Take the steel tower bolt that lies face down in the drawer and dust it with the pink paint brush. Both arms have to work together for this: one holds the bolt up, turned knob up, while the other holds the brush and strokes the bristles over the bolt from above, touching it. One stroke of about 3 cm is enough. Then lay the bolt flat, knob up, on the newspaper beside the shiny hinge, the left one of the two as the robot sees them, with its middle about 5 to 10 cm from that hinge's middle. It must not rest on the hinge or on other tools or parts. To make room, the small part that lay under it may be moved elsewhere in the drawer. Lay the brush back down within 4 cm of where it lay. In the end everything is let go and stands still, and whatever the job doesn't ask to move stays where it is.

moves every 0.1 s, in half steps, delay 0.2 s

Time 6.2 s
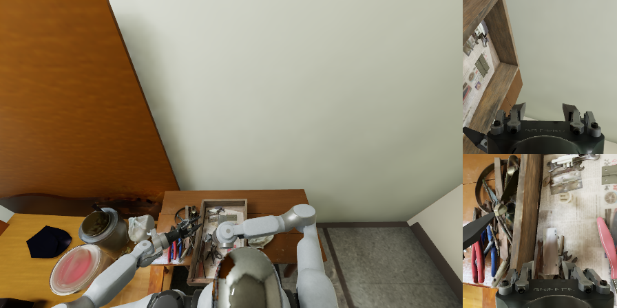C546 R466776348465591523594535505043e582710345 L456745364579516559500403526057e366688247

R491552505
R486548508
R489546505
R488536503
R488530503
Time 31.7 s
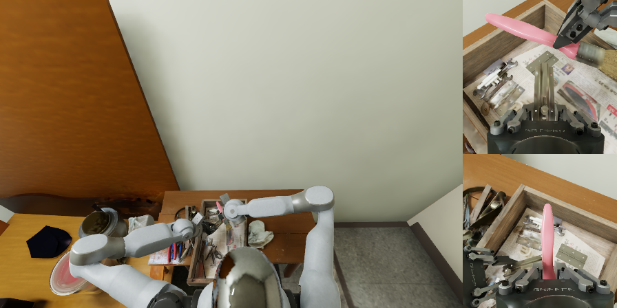C546 R486763377480590537589502545018e588670346 L473783371543580541570499428032e372677299

R511520451491506498490 L494536502
R517524445493510496490 L497540503
R517528430493508496490 L494548500
R513520450493504498490e501526502 L494532500
R508530458493504496490e497534503 L494522502
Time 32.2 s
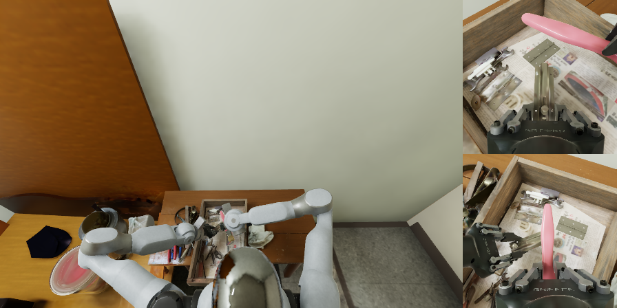C546 R490769363485593533593502537018e589677347 L473794371543581541570499428032e376678306

R510544455493508496490 L496520501
R508548450493506498490 L496522501
R505556461495504497490 L496516501
R502566470495504497490 L496512501
R500566473494504495490 L496510501
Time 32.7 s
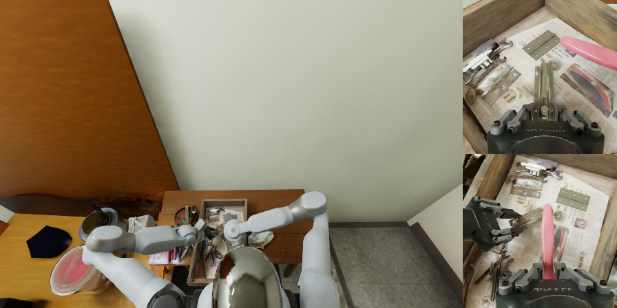C546 R493778353489595529595501532018e587684348 L473799371543581540570499428032e377680309

R499558484 L496508501
R498548492e495542497 L496504501e507490510
R501542496e501538496 L496502501e507490510
R502534493 L496502501
R501522498
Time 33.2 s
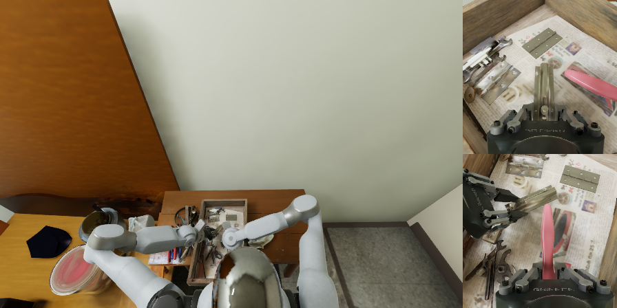C546 R492792348492596527595500530018e583693348 L473800371543581541570499428032e378679310

R499518498
R499516498
R501516498
R499516498
R500514500
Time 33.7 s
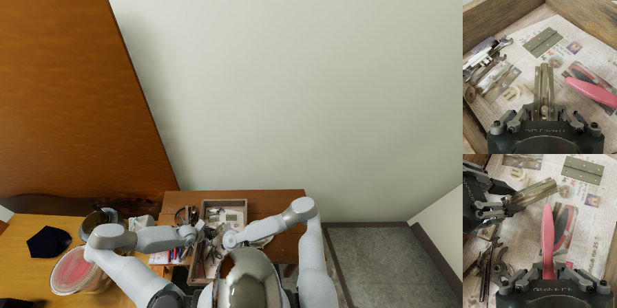C546 R493797348492596527595500530018e583697348 L472801371543581541570499428032e378679310

R499514498
R499514498
R499510498
R500504500
hold
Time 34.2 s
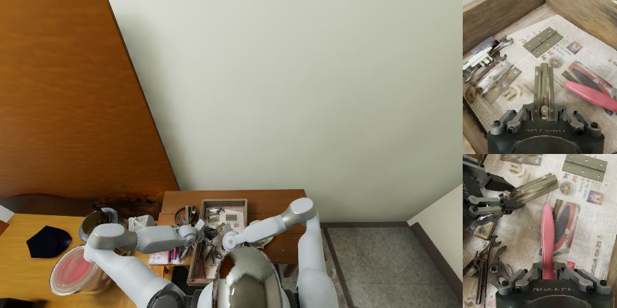C546 R493800348492596527595500530018e582698348 L472801371543581541570499428032e378679310

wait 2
L500504500
L500506500
L499510498
L499510498
L500500500
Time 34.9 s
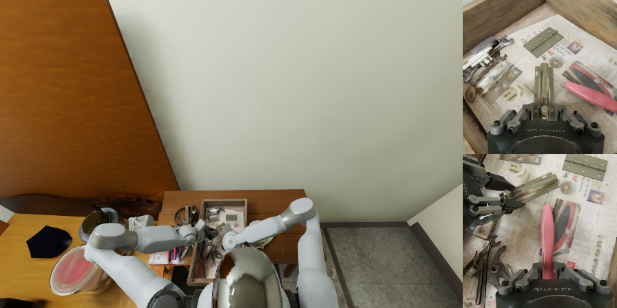C546 R493800348492596527596500530018e582699348 L473801371543581541570499429032e378679311

L500500500
hold
hold
R500500500500500500519 L499502498500500500516
R500500500500500500519 L499502498500500500516
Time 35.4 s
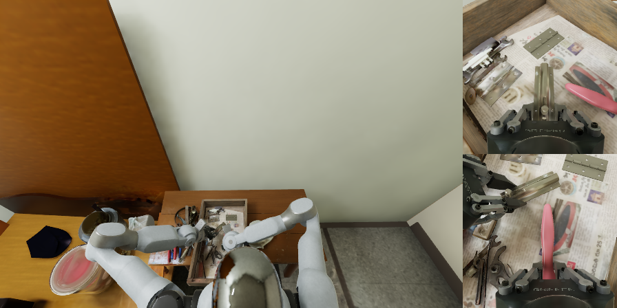C546 R493800348492596527596500530018e582699348 L473801372543581541570499428032e379679311

R500500500500500500516 L499502498500500500515
R500500500500500500505 L499502498500500500507
hold
hold
hold
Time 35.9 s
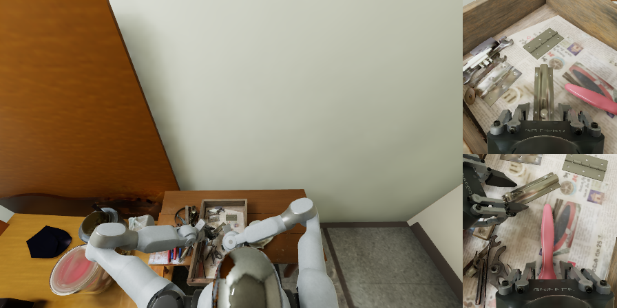C546 R493800348492596527596500530035e582698348 L473801372543581541570499428045e378679311

hold
R500472500 L498470499
R501442502 L495440497
R500414515 L491414490
R502404522 L482404480
R502394529 L474398476
R500392529 L472396477
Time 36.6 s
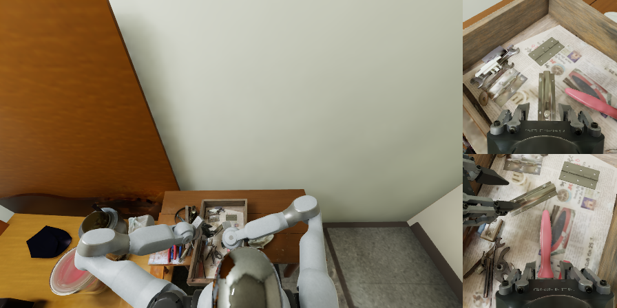C546 R493789349493596525595500530035e584693348 L469789371542581541570500429045e374676302

R500432521 L487438485
R499476511 L503478495
L505496496
L504498499
L504498499
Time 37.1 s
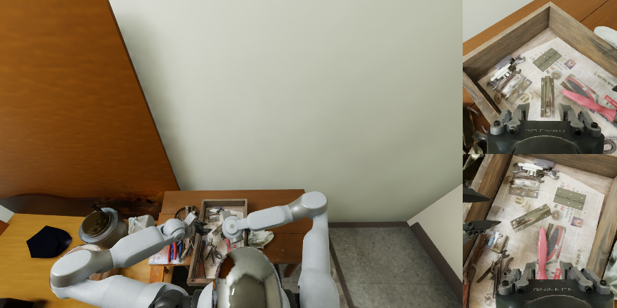C546 R493773353492596526596500530035e587684348 L464774367542581541570500429045e367676284

L504498499
L504498499
hold
hold
hold
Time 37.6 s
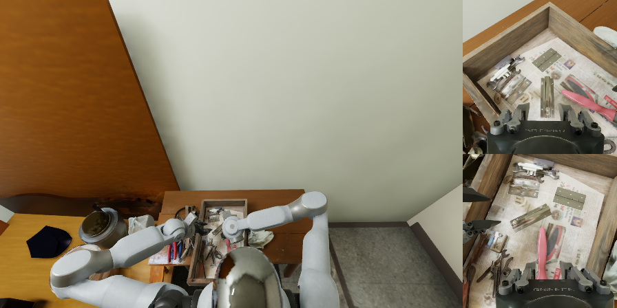C546 R493773353492596527595500530035e587684348 L465774367542581541570500429045e367676284

hold
hold
hold
hold
hold
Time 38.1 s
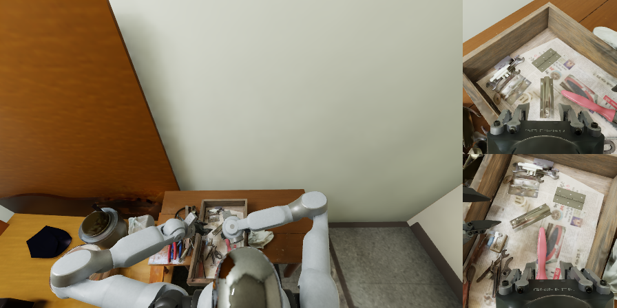C546 R493773353492596527595500530035e587684348 L465774367543581541570499429045e367676284

hold
hold
hold
hold
hold
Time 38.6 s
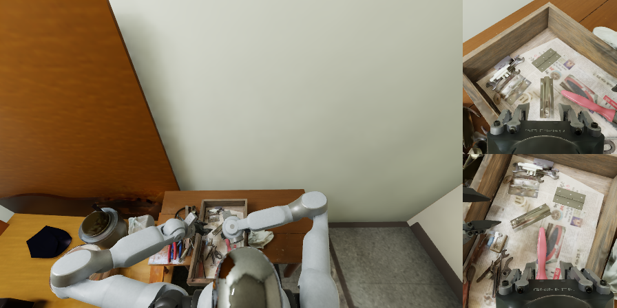C546 R493773353492596527595500530035e587684348 L465774367543581541570499429045e367676284

done
